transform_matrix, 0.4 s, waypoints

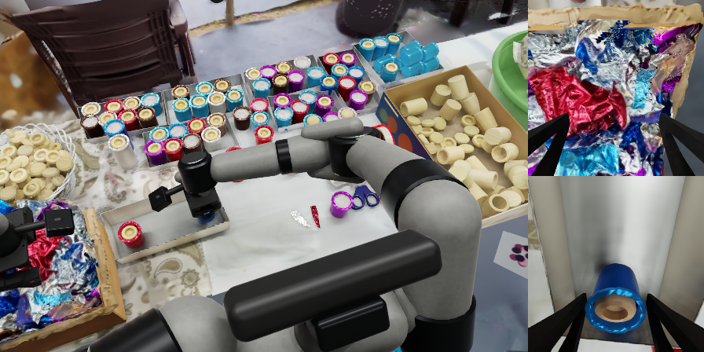R 394 76 48, -2 1 -100, 100 5 -2, 59. L 301 400 208, 0 -1 -100, -100 -5 0, 88. Camera -73 86 900, 50 -18 -85, -33 -94 0
right matrix: -0.052 0.998 -0.022 0.394 0.999 0.052 0.010 0.076 0.011 -0.021 -1.000 0.048; gripper: 0.059
left matrix: 0.048 -0.999 0.000 0.301 -0.999 -0.048 -0.007 0.400 0.007 0.001 -1.000 0.208; gripper: 0.088

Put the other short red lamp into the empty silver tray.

right matrix: -0.055 0.998 -0.015 0.397 0.998 0.056 0.004 0.071 0.005 -0.015 -1.000 0.087; gripper: 0.061
left matrix: 0.048 -0.999 0.000 0.301 -0.999 -0.048 -0.007 0.400 0.007 0.000 -1.000 0.208; gripper: 0.090
